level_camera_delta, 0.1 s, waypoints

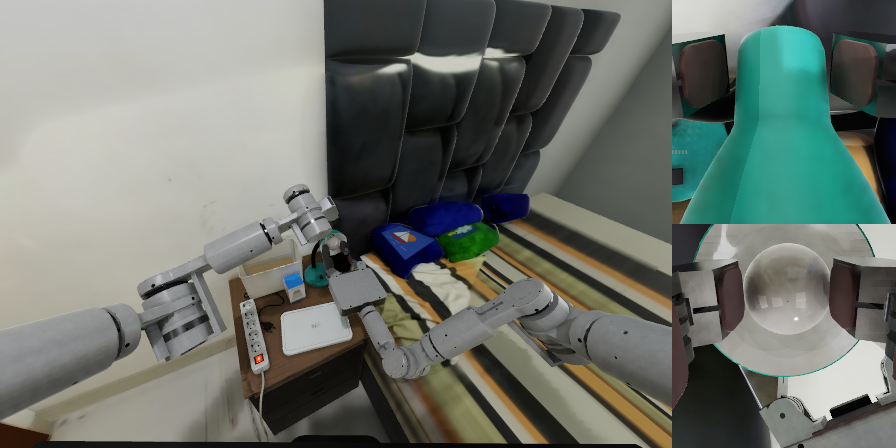R -7 616 660, -35 1 94, -93 -8 -35, 61. L -47 612 769, 10 75 65, 88 -37 30, 45. Base. Camera 850, 0 61 80, 100 0 0

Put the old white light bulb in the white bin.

R499499503501500500503 L499500500499500500501 B500500500
